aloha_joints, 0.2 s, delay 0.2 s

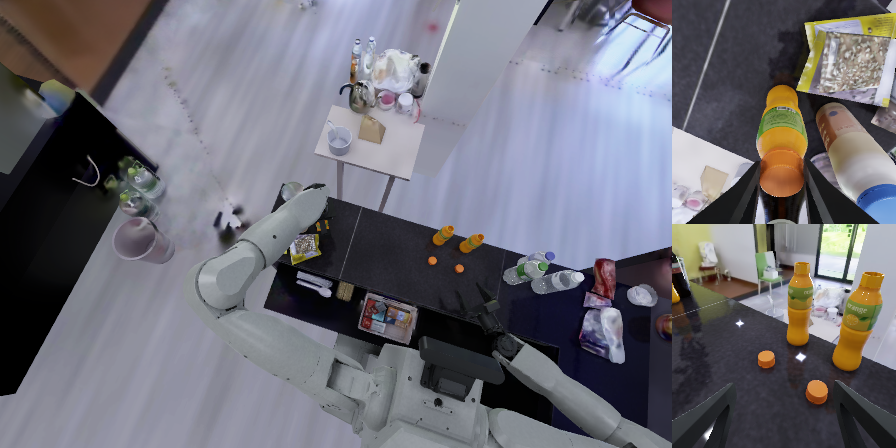R joints -45 -85 86 141 -58 12 -22, 401 -143 116, 75 64 -17, 65 -76 1, 72. L joints -19 130 -3 -110 5 -36 47, 483 439 164, 1 0 -100, -50 87 -1, 31. Camera 117 264 1340, 29 9 -95, 30 -95 0
[-0.323, 2.273, -0.048, -1.916, 0.081, -0.621, 0.825, 0.35, -0.785, -1.483, 1.496, 2.465, -1.010, 0.202, -0.380, 0.80]

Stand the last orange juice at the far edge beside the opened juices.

[-0.264, 2.290, -0.068, -1.932, 0.119, -0.640, 0.849, 0.00, -0.785, -1.483, 1.496, 2.465, -1.010, 0.202, -0.380, 0.80]
